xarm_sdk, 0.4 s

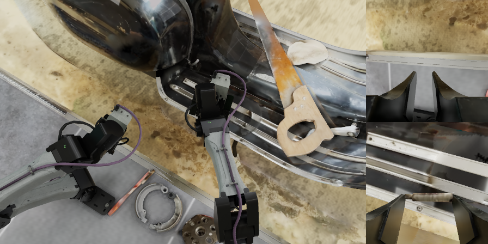R 444 51 360, 71 23 -67, 26 -96 -6, 71. L 192 275 379, 70 22 -68, 2 -96 -29, 24. Camera -4 -111 1336, 34 20 -92, 51 -86 0
right.set_servo_cartesian([444.4, 50.9, 359.9, -174.8, -47.8, 11.1])
right.set_gripper_position(693)
left.set_servo_cartesian([191.7, 274.8, 378.6, -156.9, -42.5, -15.1])
left.set_gripper_position(235)

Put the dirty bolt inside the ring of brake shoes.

right.set_servo_cartesian([369.4, 41.4, 385.2, -172.1, -46.5, 6.4])
right.set_gripper_position(290)
left.set_servo_cartesian([201.1, 265.3, 384.1, -156.7, -45.7, -18.6])
left.set_gripper_position(236)
